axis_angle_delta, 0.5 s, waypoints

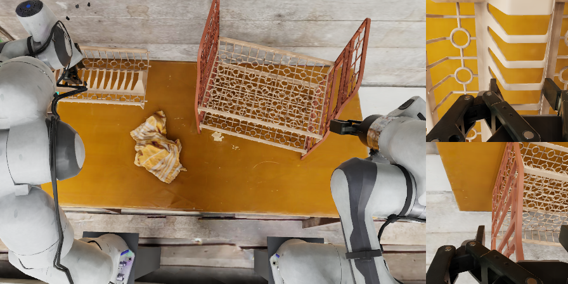R 353 -391 399, 50 -1 -87, 1 100 0, 88. L 616 459 162, 1 4 -100, 100 -1 1, 59. Camera 54 -43 1131, 31 1 -95, 3 -100 -1

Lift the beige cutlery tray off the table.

right gripper: 4.8
left position: -0.4 -0.2 0.0; rotation: 0.04 0.01 -1.00 1.3; gripper: 1.9
